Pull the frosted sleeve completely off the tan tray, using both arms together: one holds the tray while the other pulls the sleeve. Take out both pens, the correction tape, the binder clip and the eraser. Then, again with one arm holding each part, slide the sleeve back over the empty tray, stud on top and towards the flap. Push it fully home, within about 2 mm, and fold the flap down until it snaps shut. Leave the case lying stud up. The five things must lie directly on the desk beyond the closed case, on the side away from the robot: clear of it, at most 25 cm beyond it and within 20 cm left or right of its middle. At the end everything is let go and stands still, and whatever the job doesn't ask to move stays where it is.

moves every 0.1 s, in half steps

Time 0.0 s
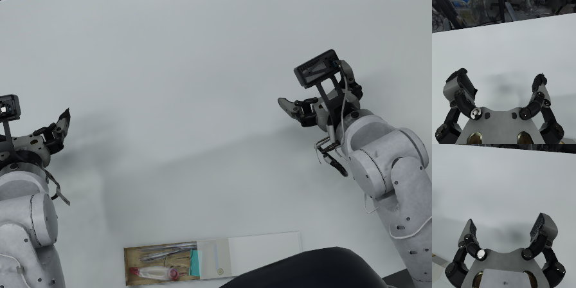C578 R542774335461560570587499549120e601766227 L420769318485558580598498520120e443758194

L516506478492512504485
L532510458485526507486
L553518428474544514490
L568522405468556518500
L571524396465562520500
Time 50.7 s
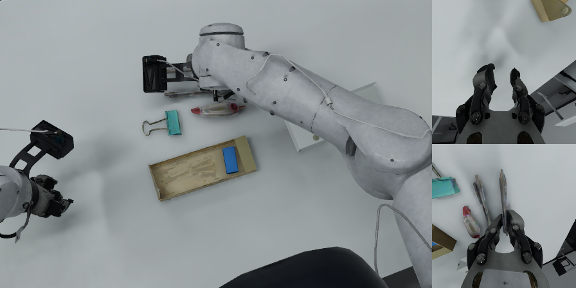C578 R492809351482596523495476597007e564724291 L430786283524597507586482452030e400702205

R499554504e463524478
R502526501
R497504503
R495496502
R496496501
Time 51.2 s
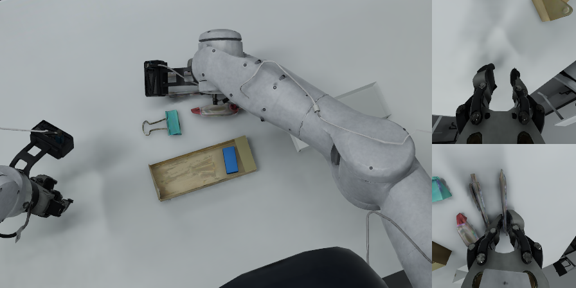C578 R493815351483596523495476597007e559727288 L430786283524597507586482452030e400702205

R496496501
R497496503
R497496503
R497496501
R497496501
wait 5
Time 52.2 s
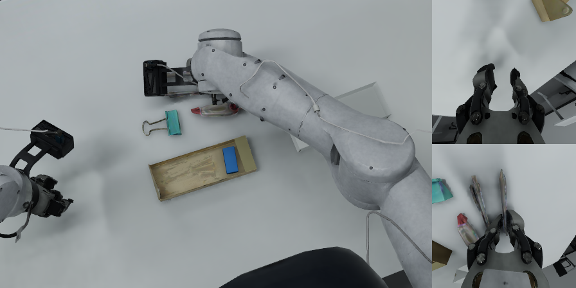C578 R492815351482596523495476597007e559727288 L430786283524597507586482452030e401702206

R500500500500500500514 L518500504500494500500
R500500500500500500507 L536502511497488501500
R500478500 L568504518496482501500
R500454500 L586506522493476502500
R523430495497496508500 L596506522493474502500
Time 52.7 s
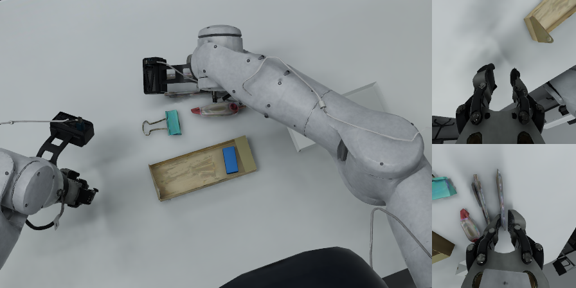C578 R493809351482596522495477597014e565725290 L443787287521598507593482469030e403704213

R546422489495492513500 L596504523493474502500
R588448485491488520500 L594504523493474502500
R607476474484482526500 L594506523493474502500
R625498470482482526500 L593506525493474502500
R624498468484484526500 L595506525493474502500
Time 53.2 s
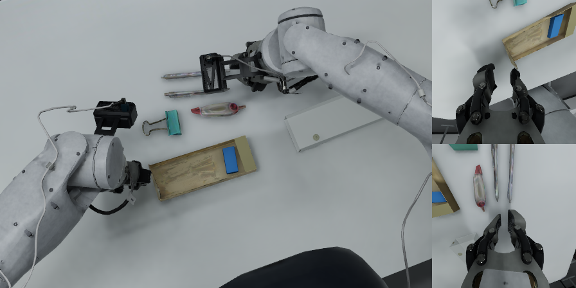C578 R516799345460591508485485598014e599723291 L466789293516598506599484495030e413708227

R622496467484484526500 L594506527493474502500
R623496470483484524500 L593508525493472502500
R623498471483484524500 L591516526494474500500
R623496471482484526500 L591522524495476496500
R625498472482486526500 L586536522498484487500
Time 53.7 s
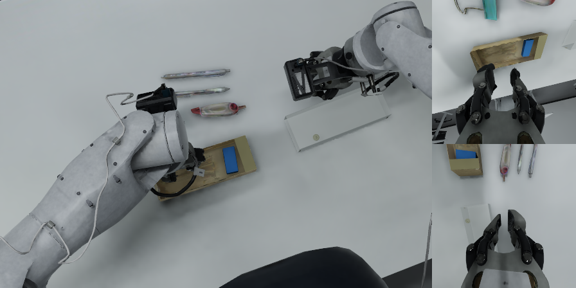C578 R542797338440579488473494596014e620718284 L489792300516599505597483519030e428715239

R638494470483482524500e523426506 L582546519502492477500
R653494470481482525500e514456503 L574556513502494477500
R659492465480480527500e499482504 L573556511502494477500
R635492467481484523500 L554542509502496484500
R613494470483486517500 L535528504501498490500
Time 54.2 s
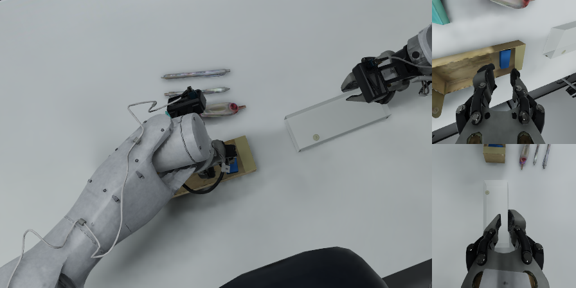C578 R566796333429564472462497592014e622711285 L505804304531595509592467522030e437727239

R571498479488492509500 L516510503
R532506492 L506504500
R501504496
R501504498
R501504496
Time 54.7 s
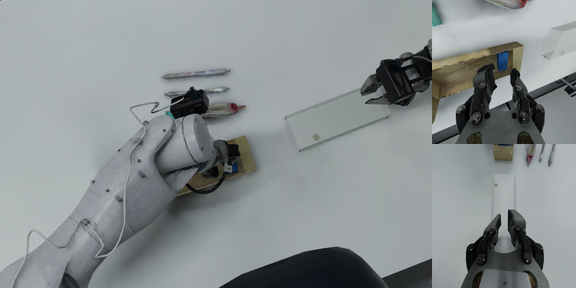C578 R572795331428562469460499592014e620712286 L506805304532594509591466522030e438728238

R501502496
R501502496
hold
hold
hold
R500502500500500500540 L502512501
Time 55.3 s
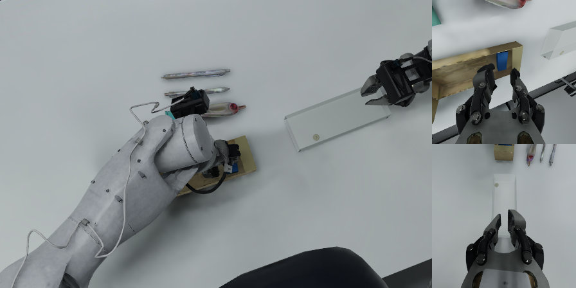C578 R572796331428562469460500592019e620712286 L506805304533594509591466522030e438728238

R500502500500500500540 L503526503
R500500500500500500540 L505536504498498499500
R498500499500500500540 L507538505
R498500499500500500540 L509532503
R499498502500500500531e491488507 L508524501
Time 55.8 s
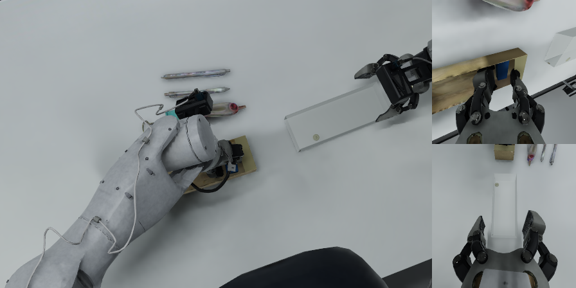C578 R572796331428562469460500592091e620712286 L509812305534594509591465523030e443731239

R499498502500500500516e490488509 L500516500497500514500
R502500501501498498505 L494510498494500528500
L494506498494500528500
L494506498495502520500
L492504497499500510500
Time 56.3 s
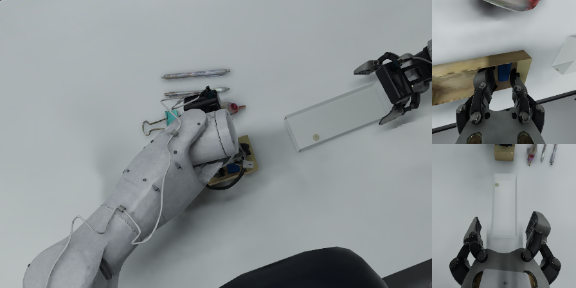C578 R572796331428562468459500591101e619710287 L509813305519598505595481524029e450728243

L492506497
L494504498
L496502499
L496502499
L496504499
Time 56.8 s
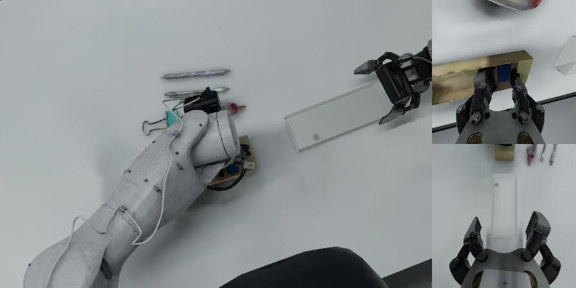C578 R572796331428562468459500591101e619710287 L508814305518598505595482524029e450728244

L496504501
L496502499
L496502499499500502492
L496502499499500502492
L498502499499500502484
L500502500500500500485
L500500500500500500486
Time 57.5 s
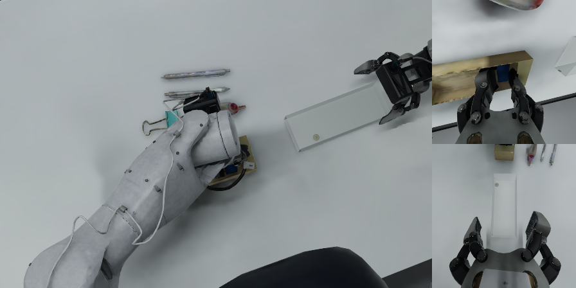C578 R572796331428562468459500591101e619710287 L508814305517598505595482525023e450728244

L500500500500500500492
L500500500500500500492
L500500500500500500492
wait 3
L496492499
L494482498
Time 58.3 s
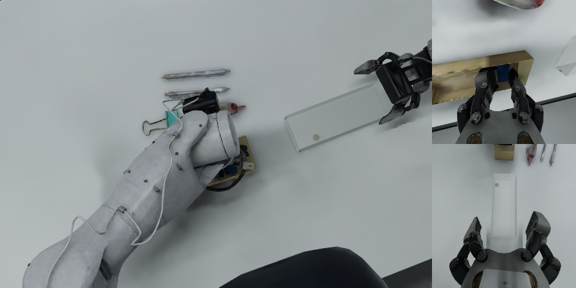C578 R572796331428562468459500591101e619710287 L508814305517598505595482525023e450728243

L488454498
L487430500
L460430522501504498490
L437440539501506498490
L405464558502504501490
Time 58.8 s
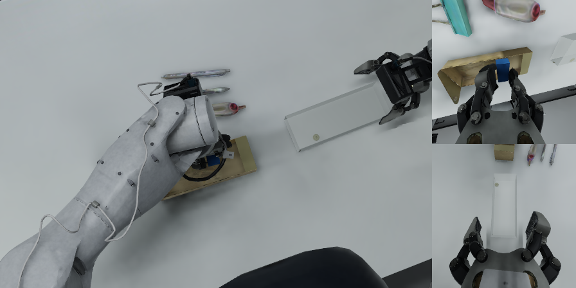C578 R572796331428562468459500591101e619710287 L497801309517598504596482522023e441720244

L396484561502506501490
L383496548500510500490
L380498534500512500490
L375502511501516503490
L377506494501522503490
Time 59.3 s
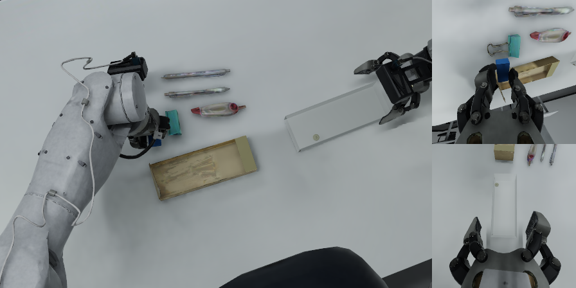C578 R572796331428562468459500591101e619710287 L468801316518598502598482509023e436715244

L386522485500522500490
L397536487500518500490
L438556489500510500490
L477568494
L503550497
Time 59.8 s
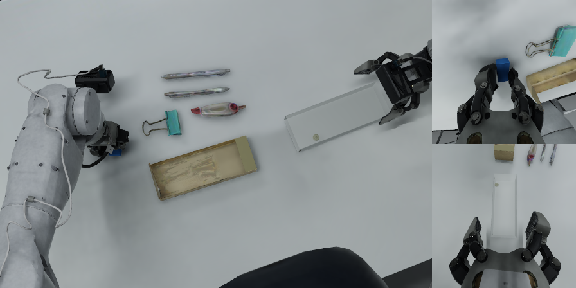C578 R572796331428562468459500591101e619710287 L451813313518598501598482498023e434718242

L503524499
L501504503
L501502503
L501502503
L501502503
L501502503
L501502503
L501502503
L501502503
L501486503500500500540
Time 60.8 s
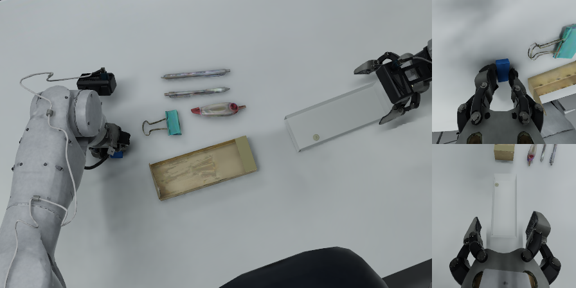C578 R572796331428562468459500591101e619710287 L451814313518598500598482498027e435719242

L501472503500500500540
L503436503500500500540
L507406505503500499540
L529410496506528502534
L548432483507554505520
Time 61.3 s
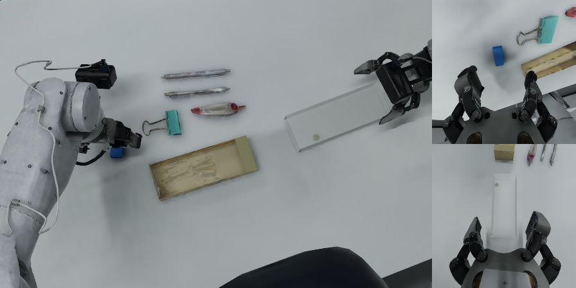C578 R572796331428562468459500591101e619710287 L454799312516599499598484487094e428712240

L571460468506574506506
L575476463507584509500
L581484457507588509500
L583486457507588509500
L580486460507586509500
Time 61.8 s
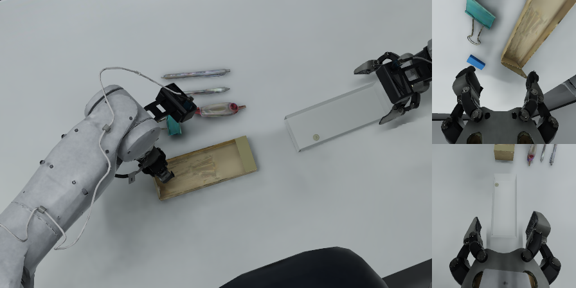C578 R572796331428562468459500591101e619710287 L471795302506600497564494423097e427707241

L577486462507582509500
L557488471506560506500
L541490481505538504500e512472513
L518494492503518503500e507476509
L507494498501508503500
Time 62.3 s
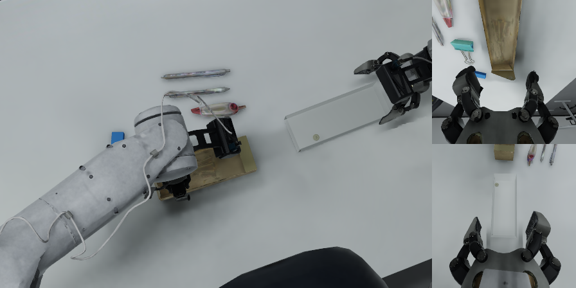C578 R572796331428562468459500591101e619710287 L481793296501600500531500405097e430702244

L502496501
L502496501
L502496501
L502496501
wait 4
R494514498 L502520501
R489528494 L502540501498498499500
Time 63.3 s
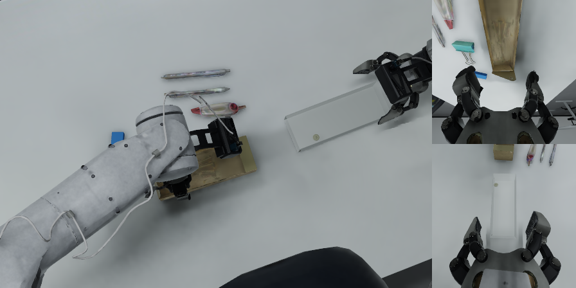C578 R572796331428562469460499591101e619711287 L482793297501600501530501405097e430702244

R484546490 L499566497
R482552490 L498580499
R484550490 L497578497
R490544492 L498568495
R493530495 L497546497
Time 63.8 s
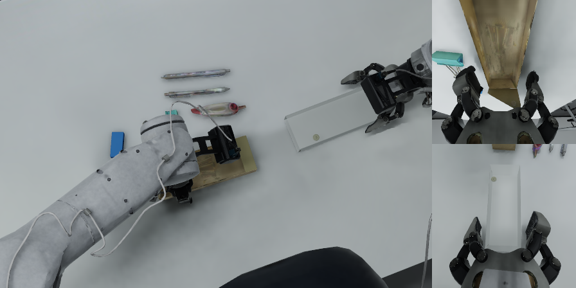C578 R568808329429562468459499591101e613718288 L482811297501600500531499405097e435711245

R495520496 L499532497
R498508499 L500516500
L498508499
hold
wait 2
R500500500500500500493 L498502499502498501493
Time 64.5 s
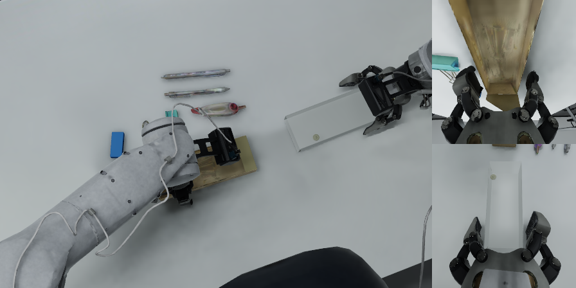C578 R568810329428562468459500591100e612720288 L482814297501600500531499405096e436713245

R500500500500500500493 L500502500500498500493
R500500500500500500486 L501502498500500500486
R500500500500500500486 L500500500500500500486
R500500500500500500486 L500500500500500500486
R500500500500500500486 L500500500500498500486
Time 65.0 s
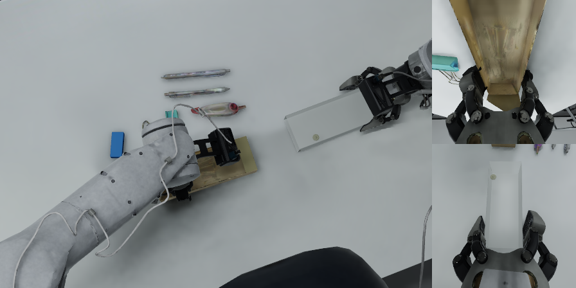C578 R568810329428562469459500591085e612720288 L482814297501600500531499405077e436713245

R500500500500500500486 L500500500500498500486
R500500500500500500486 L500500500500500500486
R500500500500500500493 L500500500500500500493
R500500500500500500493 L500500500500500500493
R498494499500500500493 L500500500500500500493
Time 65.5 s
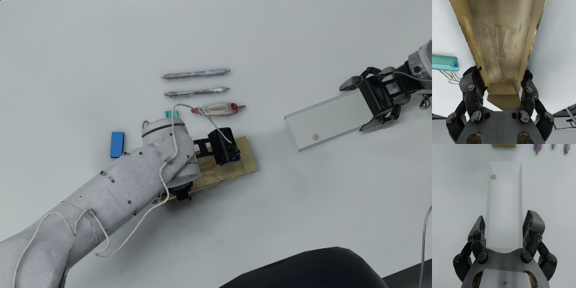C578 R568809329428562468459500591084e612719288 L482814297501600500531499405077e436713245

R496490499
R470490496500496500490 L500498500
R443492493501492498490
R426492488500488500490 L500496500
R424492488500488500490 L500496500
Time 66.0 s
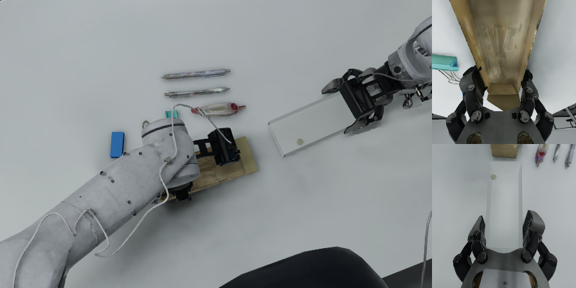C578 R557808327431563465454500589084e611717289 L482814296501600499531499405077e436713245

R439500487501492498490 L500494500
R452502487 L499494502
R472502490501498498490e488488509 L501496503
R481500493e488486511 L501496503
R495502496 L501496503
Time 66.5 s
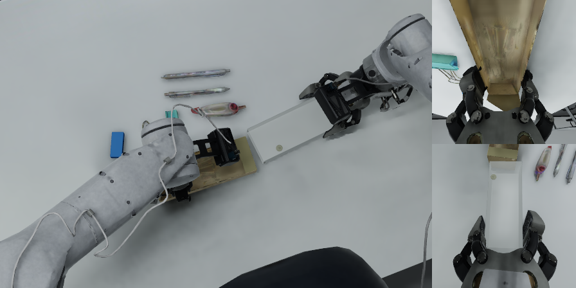C578 R548809325433564463452500588084e608715291 L482813296501600499531499405077e436713245

L501496503
hold
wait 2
R499502496503500497490
R497502490
R497498490501500498490
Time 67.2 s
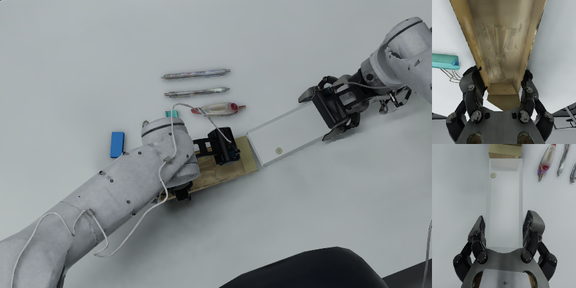C578 R548809323434566464451500587084e609714291 L482813297501600500531499405077e436713245

R494496492
R493496491
R493498491e498482506
R490498492500502500490e495480507
R493500489
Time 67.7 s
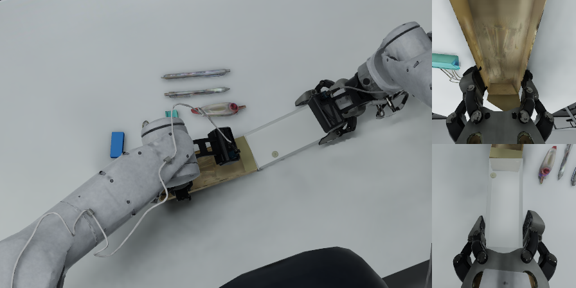C578 R546809322434566464452500588084e609712292 L482813297501600500531499405077e436713245

R494498487
R495498490500504500490
R494500487500508500490
R492498487499510502490
R491496488499508502490e506486500
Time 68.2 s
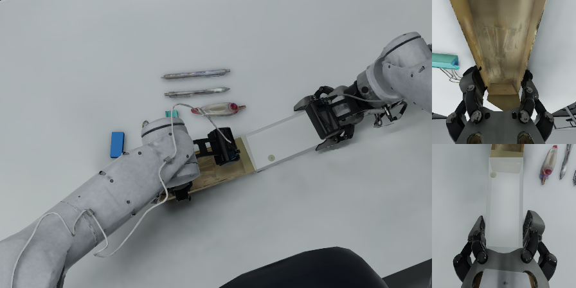C578 R545809319433567468457500591084e613710290 L482813297500600500531499405077e436713245

R492496493e497488503
R492496497
R494498498
R496498499
R496498499
R496498499
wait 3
R494498494499502502490
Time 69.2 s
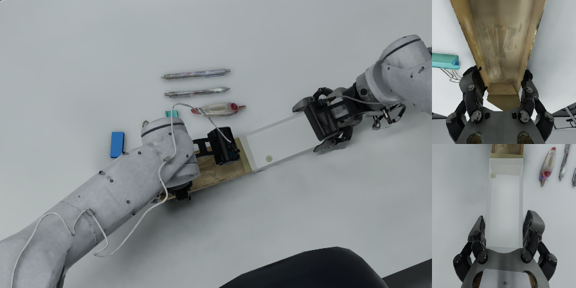C578 R544809318432567469458500591083e613709291 L482813297500600500531500405077e436713245

R491498490499504504490
R482498485498504506490
R475498481498506506490 L500498500
R463498478497506503490
R454498479 L498496499
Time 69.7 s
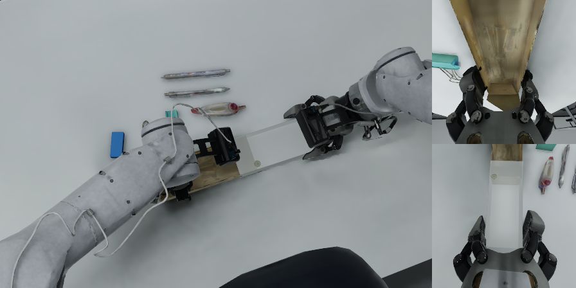C578 R538809314428564471462500593083e613709290 L482813297501600499531499405077e436712245

R438496478
R433498478
R435500479
R437502480
R455502484
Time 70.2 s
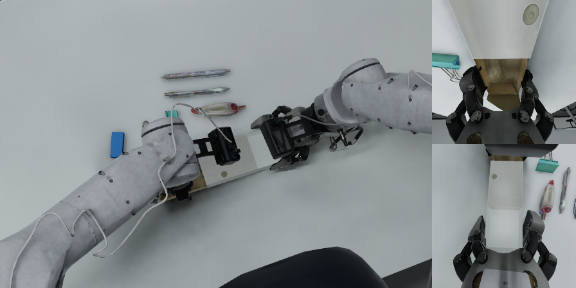C578 R522808309428563471462500593083e608710292 L482812297501600500531499405077e436712245

R470500489
R489502496
hold
hold
hold
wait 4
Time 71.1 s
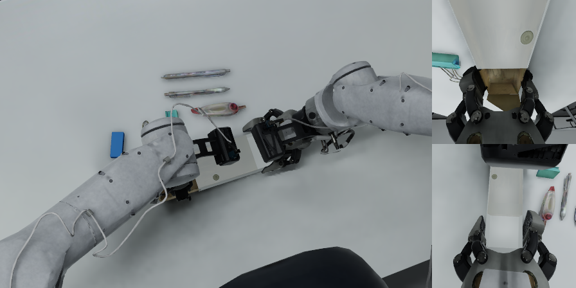C578 R519808308428563471462500593083e607710293 L482812297501600500531499405077e436712245

L500500500500500500528
L500500500500500500528
L500500500500500500520
hold
hold
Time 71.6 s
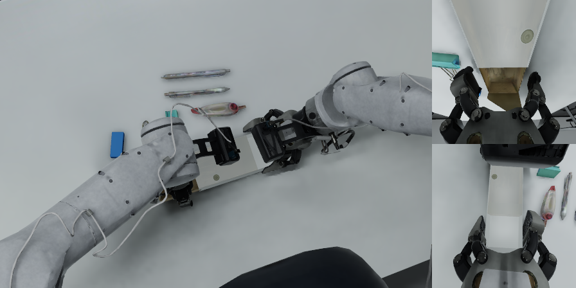C578 R519808308428563471462500593083e607710293 L482812297501600500531499405103e436712245

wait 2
L495482496
L490462492501500498500
L457464483510500472500
L427480474519500447500
L415498470520496437500
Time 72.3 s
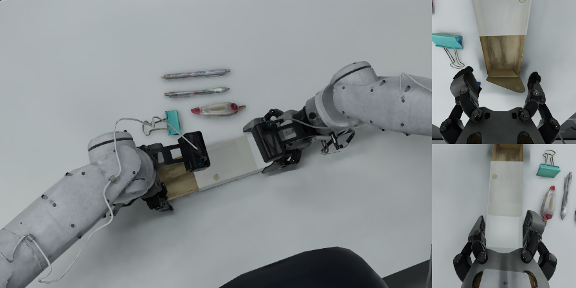C578 R519808308428563471462500593083e607710293 L472806294525596509530501405103e418709232

R500500500 L449506471520498433500
R500500500 L460512475517498434500e451544404
R500502500 L458516481516496436500e477550428
R500502500 L469516487510496453500
L476516489506498470500
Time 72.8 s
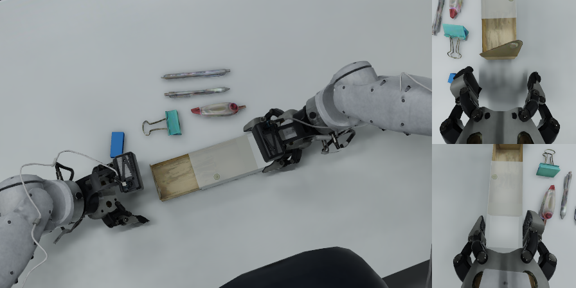C578 R519808308428563471462500593083e607710293 L464808289569569521530500405103e407717213

L489508496503498486500
L497504497
hold
hold
hold
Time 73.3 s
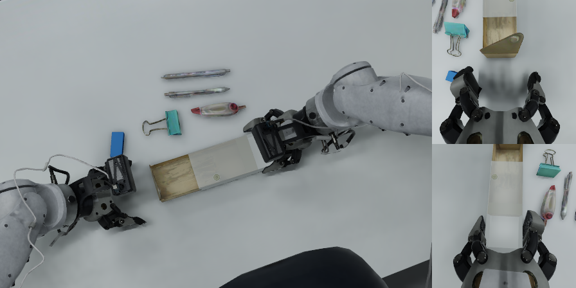C578 R519808308428563471462500593083e606710293 L463809289571566522531499405103e408718213

R492500499 L504502501500500500460
R486500497 L506506500500500500460
R475500493 L513508500500500500460
R465498490 L514512503500500500460
R459498485 L516512502500500500460
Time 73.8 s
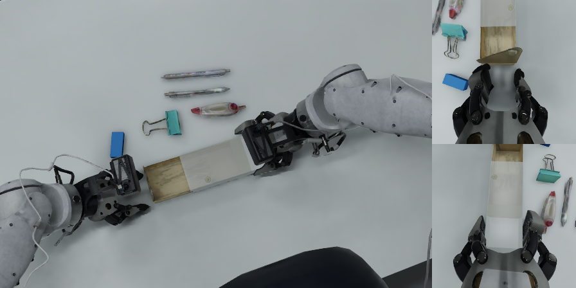C578 R514809306428563471462500593083e604711294 L465810289571567522531499405038e408719214

R460498486 L515512501500500500460
R460498486 L515510501500500500470e505494515
R460498486 L516508503500500500484e505492517
R462498487e487514500 L514504503
R464498487e487516500 L511502504
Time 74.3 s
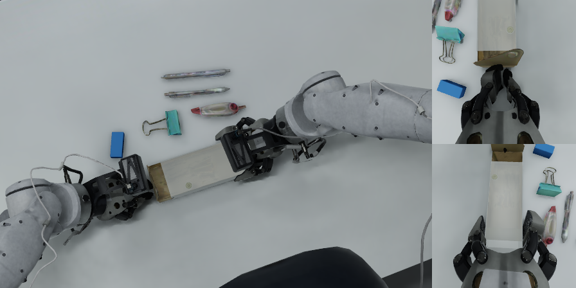C578 R505809303428563471462500593083e600712295 L469812290571567522531499405000e410719216

R470498489 L508500503
R476498491 L504500501
R480500495
R480500495
R486500497
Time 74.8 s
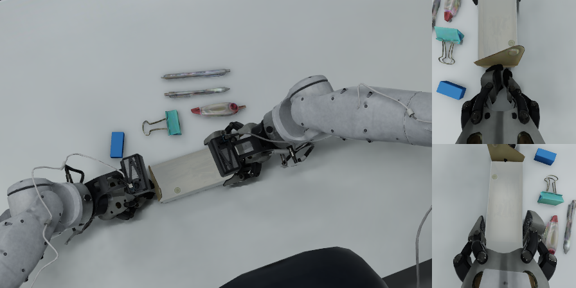C578 R500809302429564471462500593083e597714295 L469812290571567522531499405000e410719216

R488498498
R490496499 Le499490508
R492494499 L504500499e499490508
R492494497 L504498499
R492494497 L506498500
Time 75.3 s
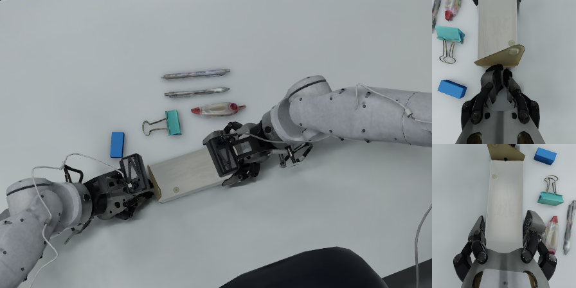C578 R500809302429564471462500593083e596714295 L468812290571567522531499405000e410718217

R494494498 L506498500
R494494498 L506500500
R494496498 L506500500
R494496498 L506498500
R496496499 L503488492501500496500
R498498499 L498478487503500492500
R500500500 L502462482503502492500
R504506501 L506452483
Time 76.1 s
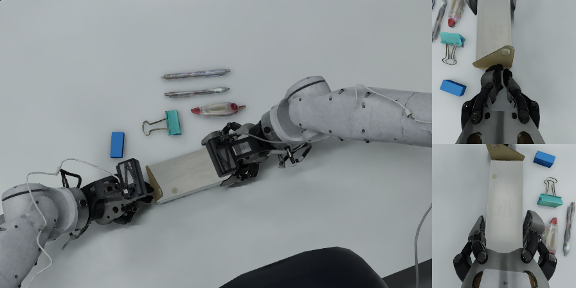C578 R499809301428563470462500593083e596714295 L469807287573564523530499405000e408716215

R506506502 L525454494
R504504501 L544464503
R504502501 L556482509
R504502501 L559494514
R504502501 L543506511
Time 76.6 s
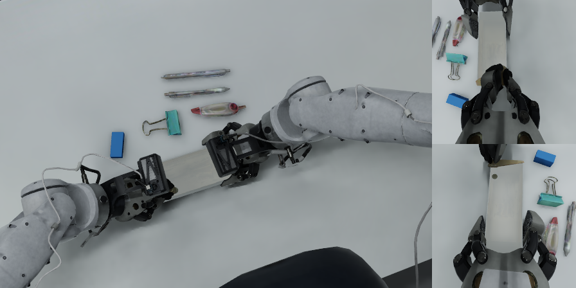C578 R499809301428563471462500593083e596715295 L480801289573564523530500405000e407714215

R504502501 L525512507
L512518502
L506516500
L498510499
L496508499
